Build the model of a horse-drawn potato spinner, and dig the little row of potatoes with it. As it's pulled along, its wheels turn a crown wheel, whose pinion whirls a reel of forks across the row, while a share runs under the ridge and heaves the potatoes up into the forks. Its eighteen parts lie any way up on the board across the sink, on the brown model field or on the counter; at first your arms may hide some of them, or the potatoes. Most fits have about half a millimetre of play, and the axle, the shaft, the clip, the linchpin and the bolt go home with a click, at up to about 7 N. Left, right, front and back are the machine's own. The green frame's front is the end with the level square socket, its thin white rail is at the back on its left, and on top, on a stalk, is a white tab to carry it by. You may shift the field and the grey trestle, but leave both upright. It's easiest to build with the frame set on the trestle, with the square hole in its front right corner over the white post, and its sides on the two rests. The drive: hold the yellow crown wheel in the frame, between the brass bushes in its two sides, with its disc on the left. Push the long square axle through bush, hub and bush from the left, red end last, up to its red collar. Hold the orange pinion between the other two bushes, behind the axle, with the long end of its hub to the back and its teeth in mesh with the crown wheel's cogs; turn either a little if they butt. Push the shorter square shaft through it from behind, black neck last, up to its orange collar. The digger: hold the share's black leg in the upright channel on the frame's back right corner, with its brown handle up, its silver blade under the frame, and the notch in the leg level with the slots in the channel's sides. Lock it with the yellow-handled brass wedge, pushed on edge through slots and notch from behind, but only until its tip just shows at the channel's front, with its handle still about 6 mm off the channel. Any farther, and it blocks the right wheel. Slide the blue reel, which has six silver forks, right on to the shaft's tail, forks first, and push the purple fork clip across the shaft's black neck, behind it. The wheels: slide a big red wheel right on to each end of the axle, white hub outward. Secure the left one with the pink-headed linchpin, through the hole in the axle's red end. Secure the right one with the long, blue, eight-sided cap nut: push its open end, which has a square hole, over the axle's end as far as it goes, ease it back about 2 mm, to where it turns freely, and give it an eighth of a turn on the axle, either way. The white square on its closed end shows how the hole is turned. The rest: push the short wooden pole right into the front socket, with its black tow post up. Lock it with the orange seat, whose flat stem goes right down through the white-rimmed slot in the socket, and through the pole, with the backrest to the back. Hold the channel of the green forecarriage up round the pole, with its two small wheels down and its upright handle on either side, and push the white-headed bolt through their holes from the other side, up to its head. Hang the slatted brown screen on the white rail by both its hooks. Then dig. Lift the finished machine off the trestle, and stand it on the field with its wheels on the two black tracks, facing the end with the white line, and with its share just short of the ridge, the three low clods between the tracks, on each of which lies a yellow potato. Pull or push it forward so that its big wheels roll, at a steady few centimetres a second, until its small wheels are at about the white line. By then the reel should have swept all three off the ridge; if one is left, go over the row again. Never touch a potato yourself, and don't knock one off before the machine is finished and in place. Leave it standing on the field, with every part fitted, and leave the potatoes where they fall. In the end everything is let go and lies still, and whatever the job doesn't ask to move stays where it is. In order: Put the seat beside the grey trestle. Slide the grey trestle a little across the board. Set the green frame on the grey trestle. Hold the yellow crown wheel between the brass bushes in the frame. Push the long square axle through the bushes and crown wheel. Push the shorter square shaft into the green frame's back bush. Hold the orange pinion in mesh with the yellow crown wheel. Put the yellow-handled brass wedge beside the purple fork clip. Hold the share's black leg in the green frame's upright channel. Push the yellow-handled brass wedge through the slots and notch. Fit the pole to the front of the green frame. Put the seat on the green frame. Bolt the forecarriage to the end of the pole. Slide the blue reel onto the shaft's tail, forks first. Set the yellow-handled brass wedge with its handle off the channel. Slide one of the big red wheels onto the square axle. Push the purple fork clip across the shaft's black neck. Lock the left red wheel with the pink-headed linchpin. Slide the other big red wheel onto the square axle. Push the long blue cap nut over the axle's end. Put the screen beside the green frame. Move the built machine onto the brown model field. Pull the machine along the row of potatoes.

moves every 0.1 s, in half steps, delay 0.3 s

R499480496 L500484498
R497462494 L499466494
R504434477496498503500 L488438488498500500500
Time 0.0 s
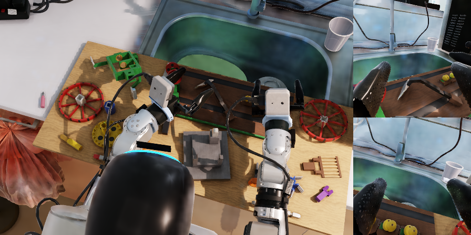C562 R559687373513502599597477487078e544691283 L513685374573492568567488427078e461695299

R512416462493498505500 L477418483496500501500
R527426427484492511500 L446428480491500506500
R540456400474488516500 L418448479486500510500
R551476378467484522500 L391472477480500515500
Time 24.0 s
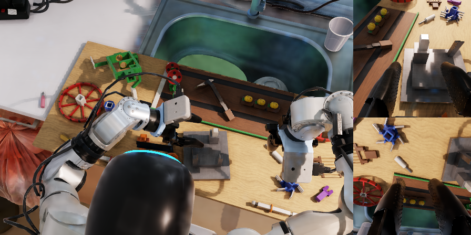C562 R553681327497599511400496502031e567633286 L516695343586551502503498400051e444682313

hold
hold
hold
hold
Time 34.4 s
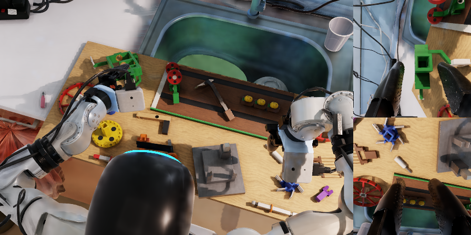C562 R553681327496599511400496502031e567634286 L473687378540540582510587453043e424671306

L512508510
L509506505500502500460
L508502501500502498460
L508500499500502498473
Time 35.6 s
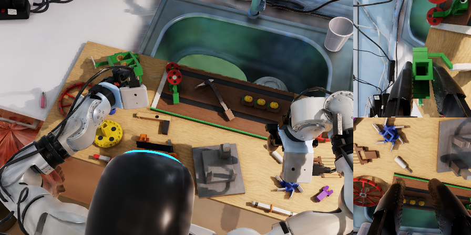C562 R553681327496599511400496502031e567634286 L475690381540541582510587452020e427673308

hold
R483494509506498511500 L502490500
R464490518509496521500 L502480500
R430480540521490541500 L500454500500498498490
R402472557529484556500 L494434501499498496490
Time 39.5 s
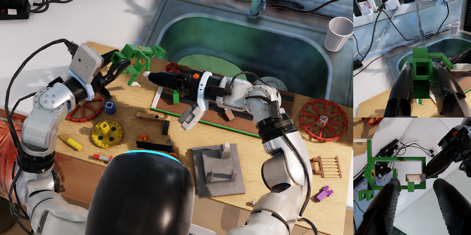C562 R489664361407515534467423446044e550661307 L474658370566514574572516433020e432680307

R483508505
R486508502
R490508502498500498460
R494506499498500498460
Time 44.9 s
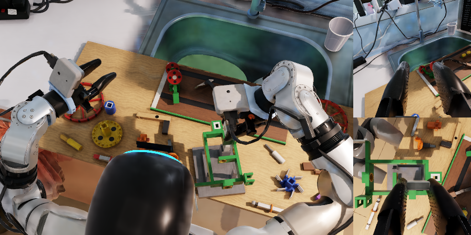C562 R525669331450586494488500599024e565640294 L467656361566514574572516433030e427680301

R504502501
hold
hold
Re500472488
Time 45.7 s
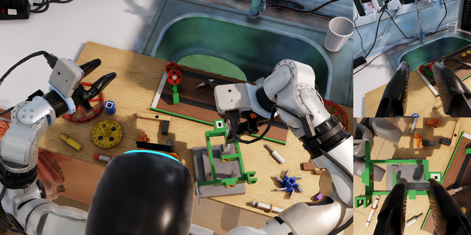C562 R526668331452587495488499599024e565637293 L467656361566514574572516433030e427680301

R502502502499506508490
R499488506505504507490
R497486509507502505490
R497488507507502503490
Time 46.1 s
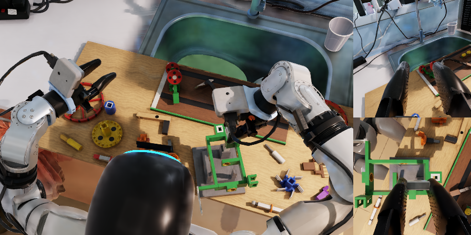C562 R526671330453588491487504599024e563629291 L467656361566514574572516433030e427680301

R498494502
hold
hold
hold
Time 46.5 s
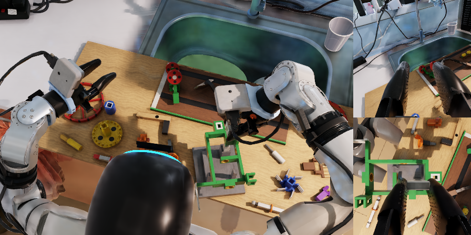C562 R526670331451587494489501599024e563628290 L467656361566514574572516433030e427680301

hold
R500504500
R500510500500500502490
R500512500
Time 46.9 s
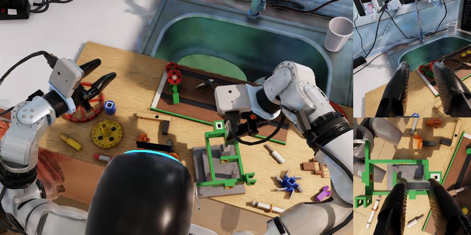C562 R526669331451587494489500599024e563628290 L467656361566514574572516433030e427680301

R502514500
R502516500
R502514500
R502510500
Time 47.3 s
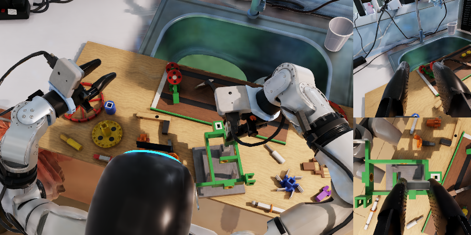C562 R526671331450586495489500599024e563628290 L467656361566514574572516433030e427680301

R502506500
R502506500
R502506498
hold
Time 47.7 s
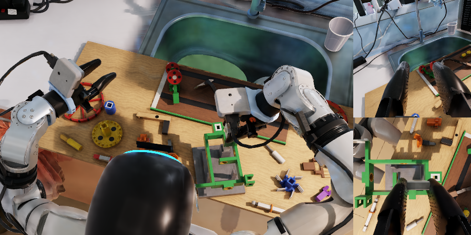C562 R526672331450586495489500599024e563629290 L467656361566514574572516433030e427680301

hold
hold
hold
hold
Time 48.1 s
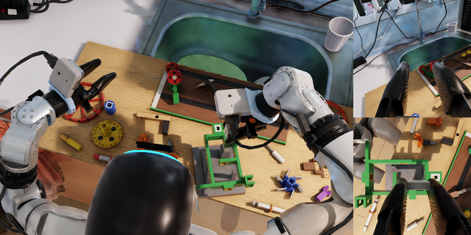C562 R526673331450586494488500599024e563629290 L467656361566514574572516433030e427680301

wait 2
R500502500
R500504502
R500504502
R500504500
R498504500
R498506500
R498506500
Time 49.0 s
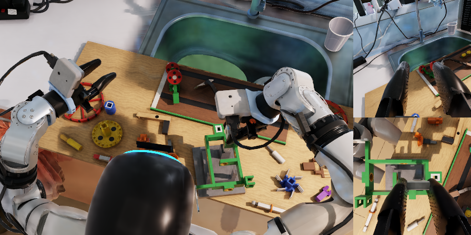C562 R526673331450586494489500599024e563629290 L467656361566514574572516433030e427680301

R498508500
R498512502
R500516502
R500516502
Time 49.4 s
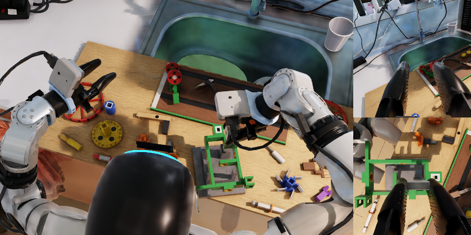C562 R526674330450586494489500599024e563630290 L467656361566514574572516433030e427680301

R500516502
R500512502
R500514502500500500490
R500516500
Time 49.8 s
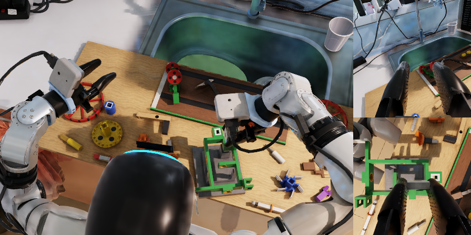C562 R526676330449586494489501599024e564630290 L467656361566514574572516433030e427680301

R500512500
R500500500
hold
hold
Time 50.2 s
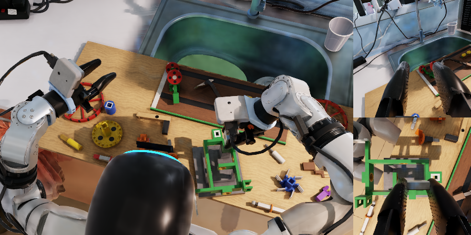C562 R526679330449586494489501599024e564631291 L467656361566514574572516433030e427680301

hold
R500500500500500500516 L495514495498502500500
R500500500500500500516 L490530489496502501500
R506490501500500500512 L483548483494504499500
R512478502 L478556477496504499500
R515472504 L480550477498504498500
R515470504 L480550479498504498520
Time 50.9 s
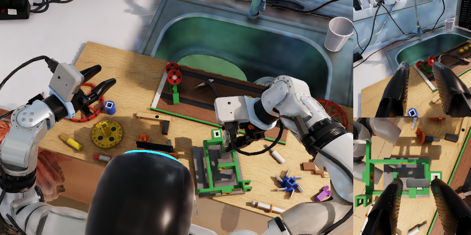C562 R526679330449586494489501599037e564631290 L466661360567517572571513431030e426682297

R514470502 L478554477496504499520
R514468502 L476564476494504499510
R509476503 L485538484
R502486502 L485540484498504500500
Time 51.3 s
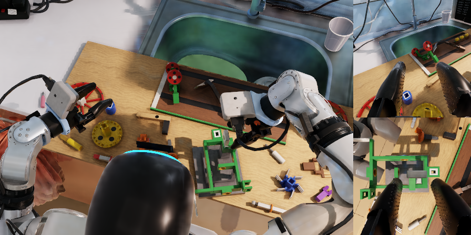C562 R529675331449586494490501599038e564630290 L462673355569521570570509429044e425686287

R500492502 L485552480496506501500
R498494502 L482562477492504499500
R498494502 L487546482496504501500
R498494500 L490538486498504500500
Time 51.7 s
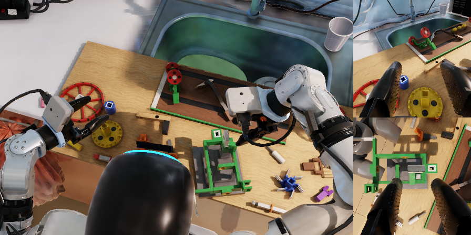C562 R530672331449586494490501599038e564630289 L458682352570523567568506427049e426688279

R498496500 L492534487498504500500
Re496488499 L492530487496504501500
Re496488499 L494524489
R502504498 L496520488
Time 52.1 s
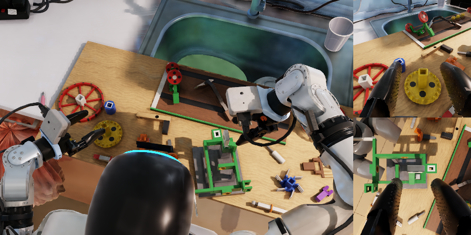C562 R530672331449586494490501599038e564630289 L456690349571525565567503426049e427689274

R500508498 L496518490498502498500
L498516490
L497514492
L497514492498502500500
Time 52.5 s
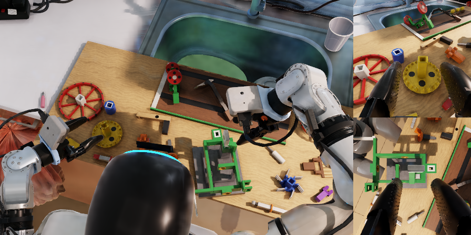C562 R530671331449586494489500599038e564628289 L454696347572527564566502425049e428689272

L499510492
L501506494
L501502496
L502500498
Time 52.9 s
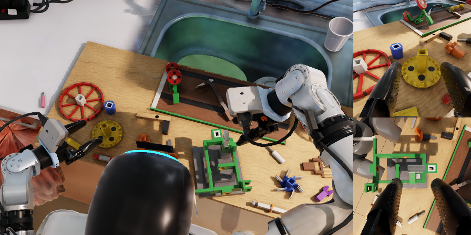C562 R530672331449586494489501599038e563628289 L453698346573527563565501424049e428690272

L502500498
L504500497
hold
hold
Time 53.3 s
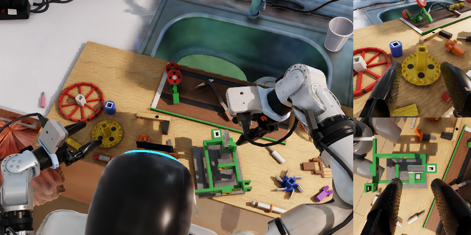C562 R530671331449586494489501599038e563628289 L453699346573528563565501424049e428689271

hold
hold
hold
L505502503500500498489
L509502507500502498489
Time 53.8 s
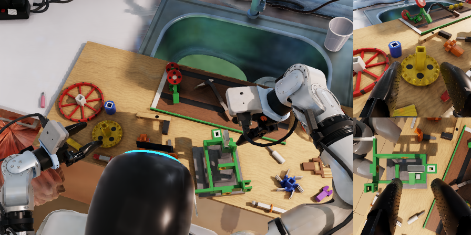C562 R530671331449586494489500599038e563628289 L454699346573528562565501424049e428690271

L519506515500502498494
L524510520500502500500
L519510515
L516510514
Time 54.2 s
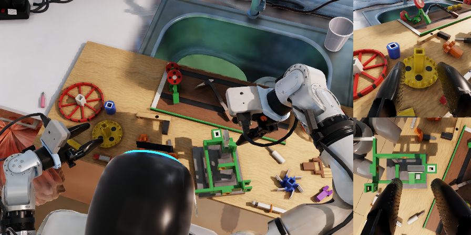C562 R530671331449586494489500599038e563628289 L455699346574527562564500423040e429690272

L516508514498502498500
L516508514
L512508510
L512506510
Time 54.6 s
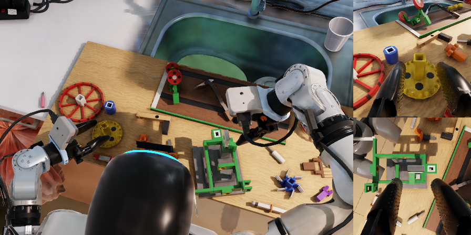C562 R530671331449586494489500599038e563628289 L458700349575527561563501423040e429691274

L512506512
L512506512
L510506511
L505504507498500500461
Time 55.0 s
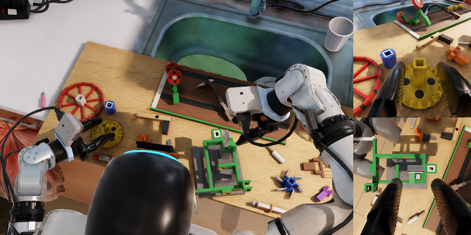C562 R530671331449586494489500599038e563628289 L461701351575527560562500422040e430692277

L503502504498500500461
L500502502500498500477
L500500502500500500486
L500500502500500500486
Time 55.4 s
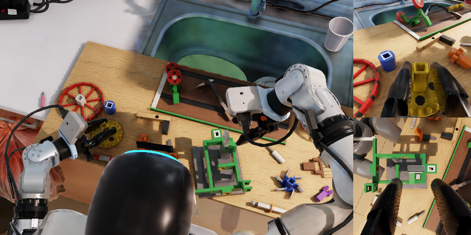C562 R530671331449586494489500599038e563628289 L462702352575527560562500422024e431692278

L500500502500500500486
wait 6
R487490506502500502500 L500490500
R472480513505500503500 L500478500
R436476529510500511500 L502454500502500502490
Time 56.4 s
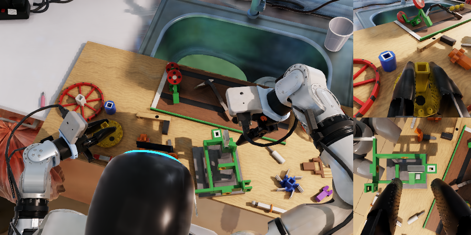C562 R530671331449586494489500599038e563628289 L463702352575527560563500422016e431692278

R407474541515502516500 L504434499506502501490
R382482550519502519500 L513436496522508509490
R373488555522504521500 L519446491537512516490
R377492555522504521500 L526460488555518525490
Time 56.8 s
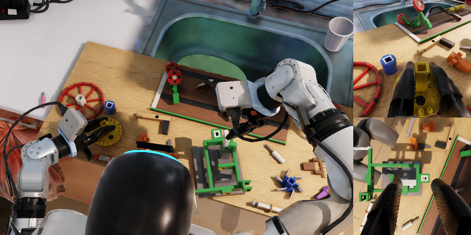C562 R523669334447585497488496599038e561627292 L463698352575528560563500422016e430691279

R385490555520504521500 L532470487566520532490
R433490539512506514500 L538476484571524535490
R475490520506504509500 L538478482571524535490
R502492510503506504500 L538480482571524535490
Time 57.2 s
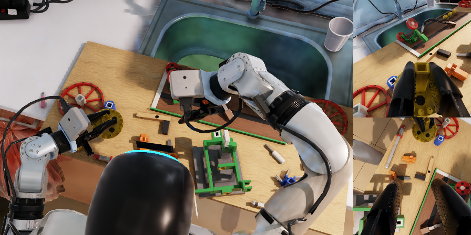C562 R500668343438578505487483598038e553627301 L466689351577522560555525420016e429691278

R503496506 L540482481571524535490
R503496504 L540482481571526535490
R503496504 L540482481571526535490
L539484479571524535490
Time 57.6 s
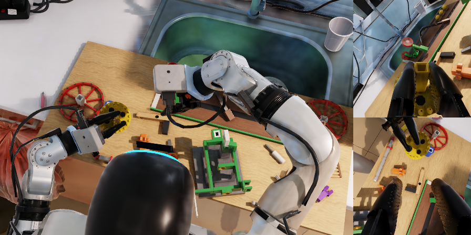C562 R494668346435575509490479597038e549628304 L472685349581515556534567434016e431692278

L537484480569524535490
L537486480568524533490
L537484480568526533490
L533486480564524532490
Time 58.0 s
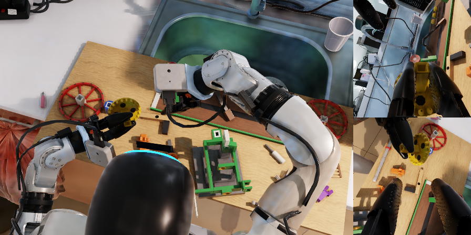C562 R494667346434575510490479597038e549628304 L479682346586511549508594466016e432692282

L531488481560522531490
L518494487537512518490
L509498492517506507490
L503496495
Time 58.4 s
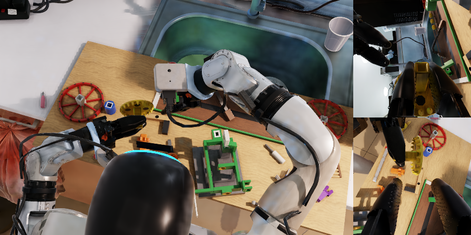C562 R494667347434575510491479597038e549628304 L486679342591511540485599507016e433692288

L504494497
L502494498
L502494498
L502494498
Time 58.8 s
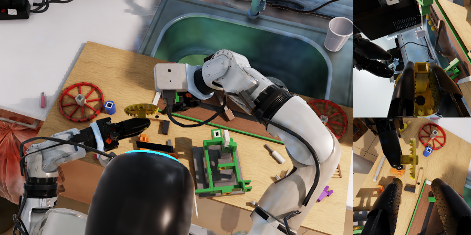C562 R494667347434575510491479597038e549628304 L487679341592513538479596519016e434692289

L502496500
L502496500
hold
hold
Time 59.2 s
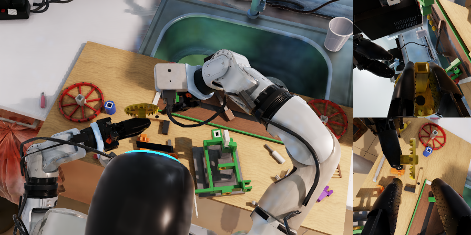C562 R494667347434575510491479597038e549628304 L487679341592512538479596519016e434692289

hold
hold
R496504499500500500490
R493510497502500502490
R485520496502500502494
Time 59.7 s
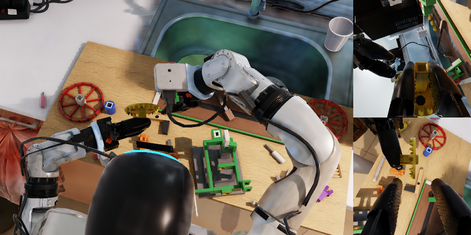C562 R494667347434575510491479597038e549628304 L488679341592512537480596520016e434692290

R479524493504498501500
R481516495
R481516495
R481516497
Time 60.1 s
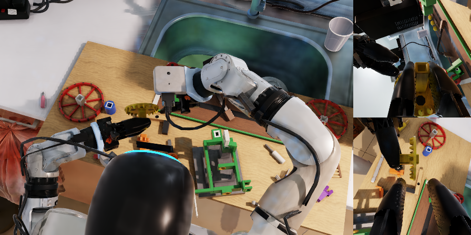C562 R493670347434574512492477597028e550629305 L488678341592512537480596520016e434692290

R483516497
R488514498
R488512498
R486514498
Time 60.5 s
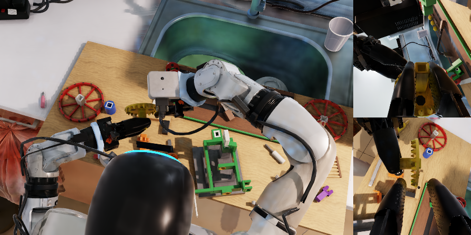C562 R490672347434574513492476597028e549630306 L488678341592512537480596520016e434692290

R486514500
R490512500
R494508499500500500472
R496504499500500500472
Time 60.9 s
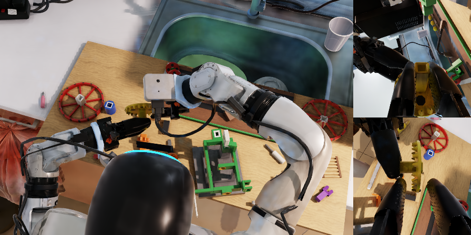C562 R488674347434574513492476597028e548631307 L488679341592512537480596520016e434692290

R497504496500498500487
R498504498500500500492
R498504498500500500492
R498504498500500500492
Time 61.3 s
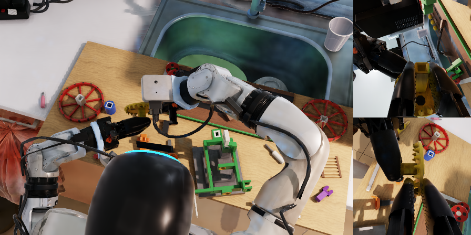C562 R487675347433574513492476597009e547631307 L487678342592511538480596519016e434692290

hold
hold
hold
hold
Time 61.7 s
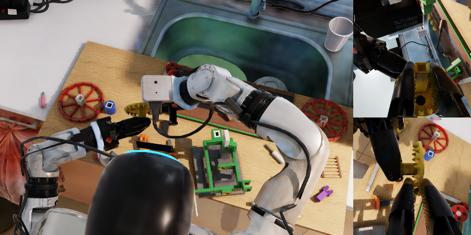C562 R487675347433573513492476597009e547631307 L487679342592512538480596519016e434692290

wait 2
L500498498500500500514
L500498498500500500512
L500498500500500500508
L498502502
L498504502
